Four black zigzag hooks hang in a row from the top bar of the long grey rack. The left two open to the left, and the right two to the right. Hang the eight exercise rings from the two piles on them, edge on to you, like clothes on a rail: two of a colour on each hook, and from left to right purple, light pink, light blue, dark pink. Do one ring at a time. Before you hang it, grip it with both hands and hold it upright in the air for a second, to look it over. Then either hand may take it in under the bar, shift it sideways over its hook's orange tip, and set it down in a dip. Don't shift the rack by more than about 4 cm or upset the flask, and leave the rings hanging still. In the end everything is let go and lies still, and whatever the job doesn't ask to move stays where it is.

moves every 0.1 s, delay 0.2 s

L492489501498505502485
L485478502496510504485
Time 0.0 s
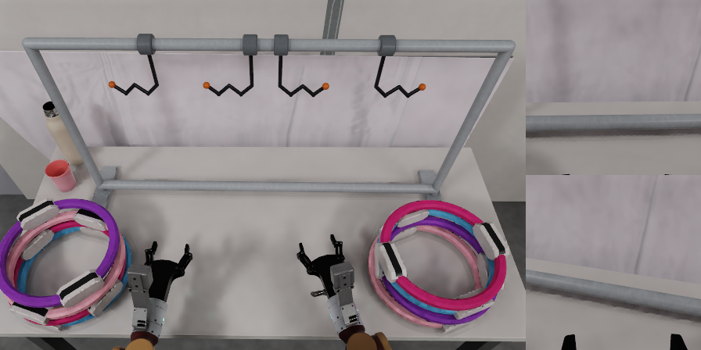C551 R536726383473502596596494527070e573717242 L450726379509506599600499491070e436716233

L469463500495515507491
L463457496493520509500
L453458489492520510500
L451465483490519509500
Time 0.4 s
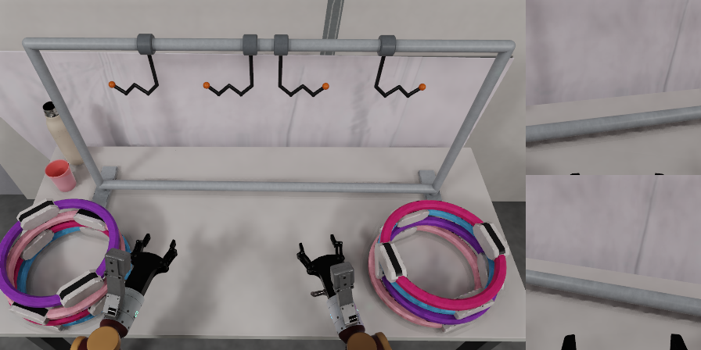C551 R536726383473502596596494527070e573717242 L441715378531517594595504468056e421709235

L449473476489517509500
L449477471489516509500
L450483466488515508500
L451485463488514508500
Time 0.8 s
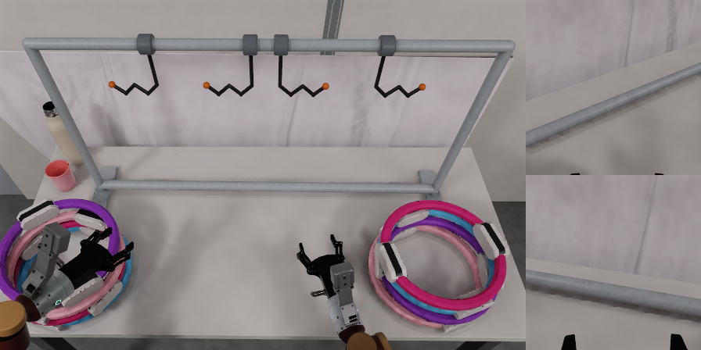C551 R536726383473502596596494527070e573717242 L423702367553535577581507441056e401692236

L459488467490511506500
L466490473492508505500
L476494480494506504500e489472498
L483495486496504503500e491473497
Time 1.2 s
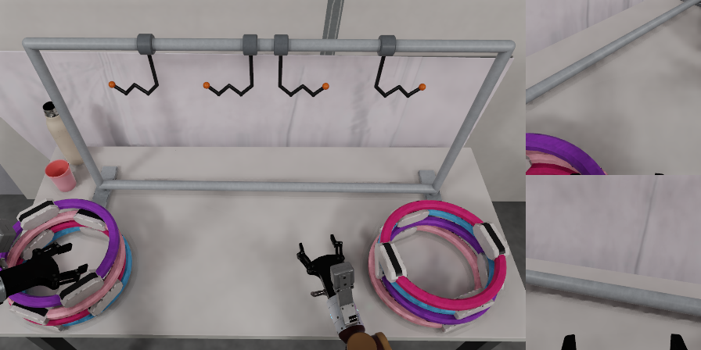C551 R536726383473502596596494527070e573717242 L408697352563550560568502427056e392677236

L492500491497502502500
L496501497
hold
hold
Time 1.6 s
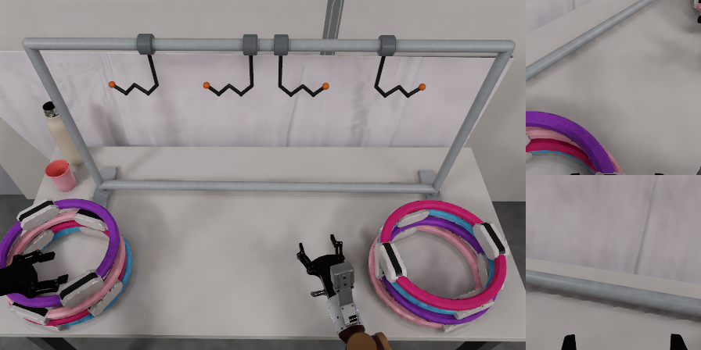C551 R536726383473502596596494527070e573717242 L404696349563554556565501424056e389671235

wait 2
L501511501500500500507
L501522502500500500507
L501533502499500500505
L501537503e496488503
L502539503498500500500e494484506
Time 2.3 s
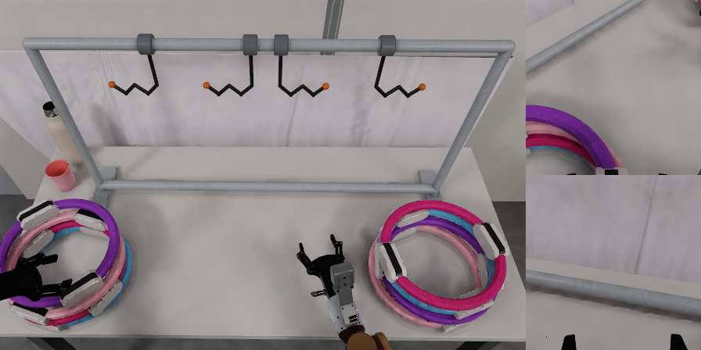C551 R536726383473502596596494527070e573717242 L404704349563555555565502424063e389670236

L502544501496501501500
L502536501
L502527502
L502517503
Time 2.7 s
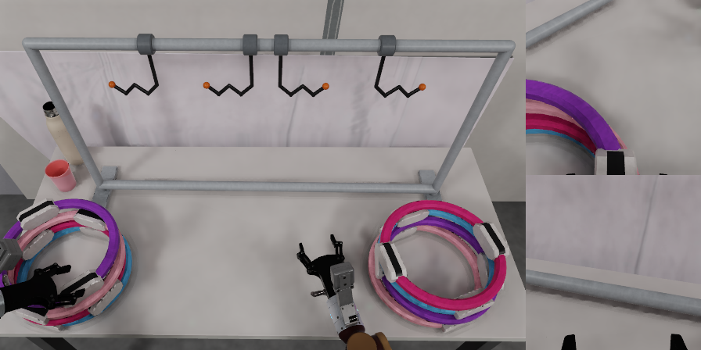C551 R536726383473502596596494527070e573717242 L405719351563556554564500423063e387666238

L502511502
L501505502500500500460
L500501501500500500460
L500499502501500500460
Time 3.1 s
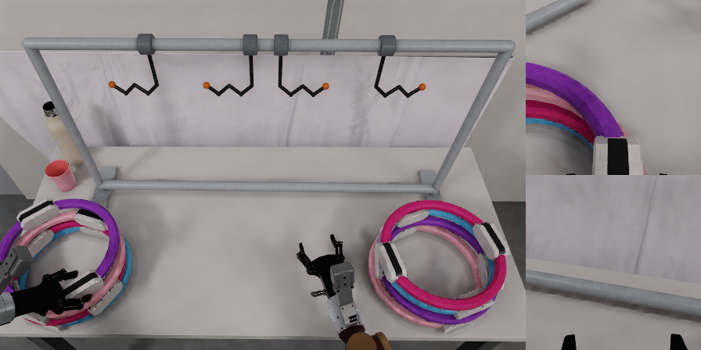C551 R536726383473502596596494527070e573717242 L406724351564556553564500423051e387666240

L500499501501500500463
L500499501500499500463
L500499501500499500463
Le499496501
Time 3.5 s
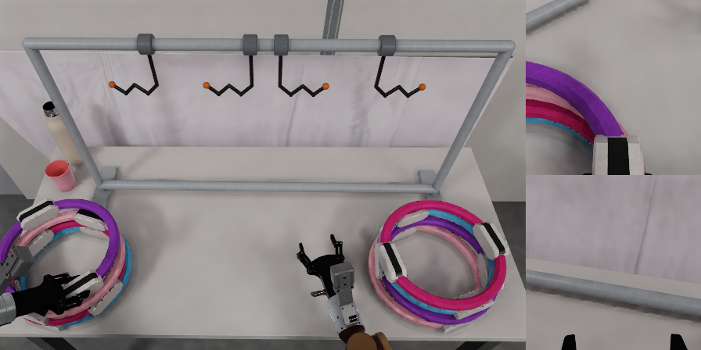C551 R536726383473502596596494527070e573717242 L406724351563556553564500424038e387665241

Le499495501
hold
hold
hold
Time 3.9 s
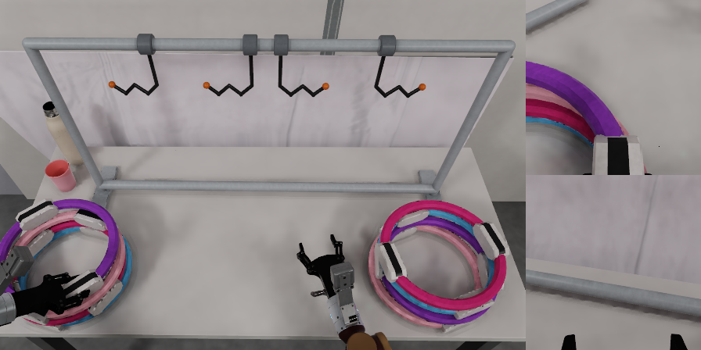C551 R536726383473502596596494527070e573717242 L406724351563556554565500424038e386665241

hold
hold
hold
hold
R493500500499498505486 L500485500
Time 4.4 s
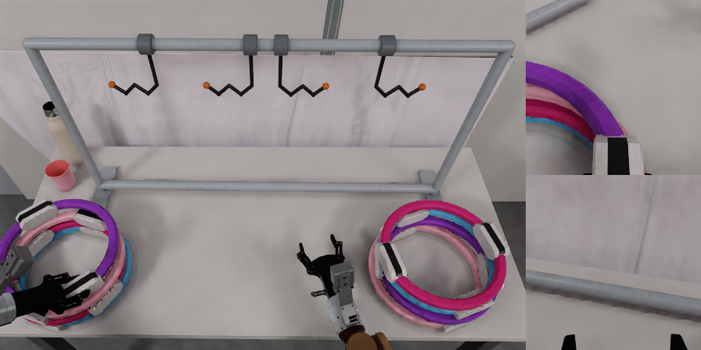C551 R536726383473502596596494527070e573717242 L406724351563556554565500424038e386665240

R486500499498497511486 L500471500
R477500498496495517490 L517459496504497491490
R471500498495494522500 L534456490506494481490
R470500498495493522500 L545460486505495474490
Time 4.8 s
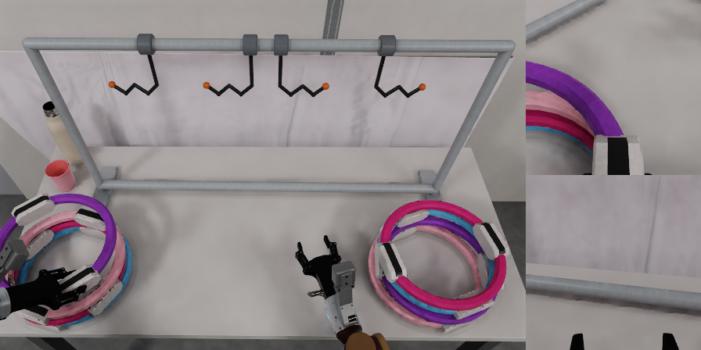C551 R531726382469501595595509531057e571717243 L408714351564552556566499425038e388667236

R470500498494492522500e499501507 L548463489505497473490
R471499498493492522500e503501508 L548466492504500472490e513520486
R471499498493491520500 L548465495503502472490
R472498498493490520500 L545465497503504473490
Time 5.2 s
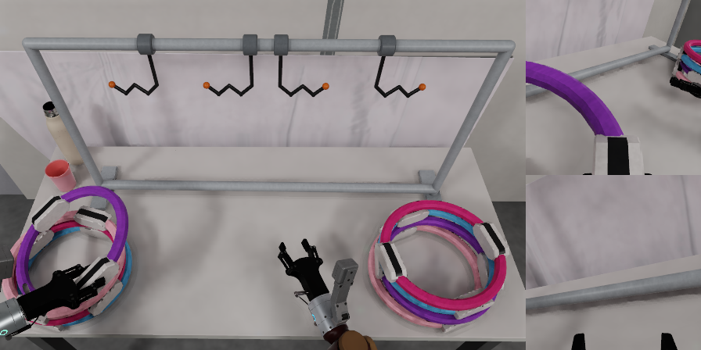C551 R519726381459499591582543538057e567718244 L427698348576519563566478428038e395678227

R473497499493490521500 L543464498502506472490
R475496500492491521500e501501512 L540465500501509472490
R474496500491491520500e504501514 L539466500501510473490
R472497500491489518500 L536472500500511473490
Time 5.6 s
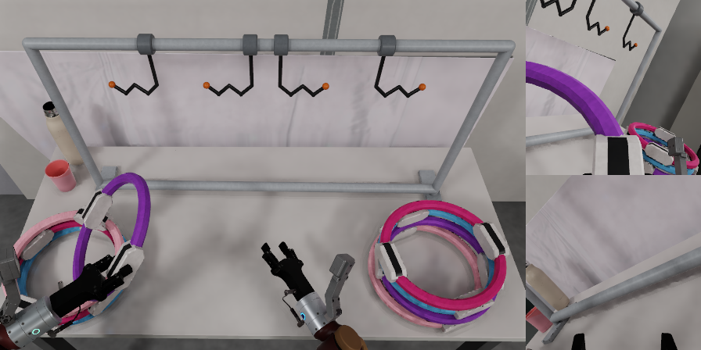C551 R508724379447495585558571540057e565718247 L444683348581484557547458422038e398686229

R472496500492489519500 L534478500498512473490
R472495502491490519500 L531485502497512474490
R472496503490490519500e498501519 L531488503496512474490
R476494503492492517500e503500519 L526491504497511477490
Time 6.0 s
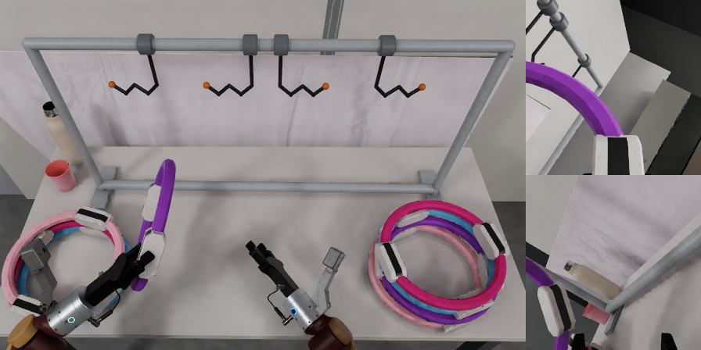C551 R496724378436491577530589535057e564719253 L458673349576454545515445418038e403696237

R478497502493492513500 L522493503498510481490
R483498501495494509500 L515495503498507486490
R488497502497496507500 L512496502499505490490
R494498501498498504500e506499507 L506497500500503495490
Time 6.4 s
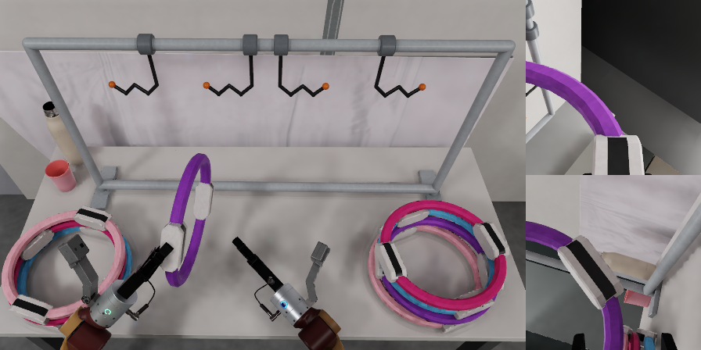C551 R488722379431487571508596526057e563719258 L466670351566435538489441420038e410705244

R498499501e508500505 L503498499
hold
hold
hold
